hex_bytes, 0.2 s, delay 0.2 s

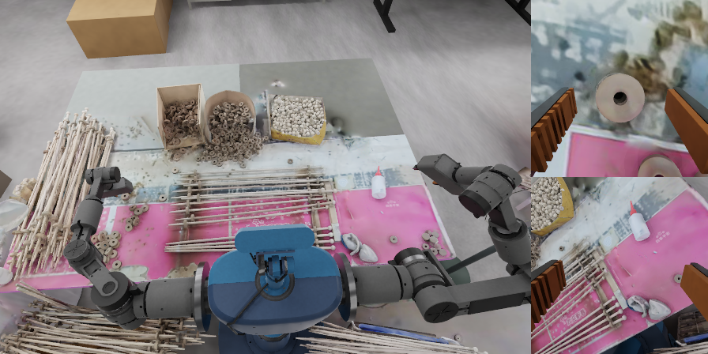R 480 760 506, -2 82 57, 80 35 -48, 68. L -658 1172 687, -8 95 31, 96 0 27, 52. Camera 1212, -1 84 55, 100 1 0

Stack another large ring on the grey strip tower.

80080080080080080000380E7F97DA8008008003C2
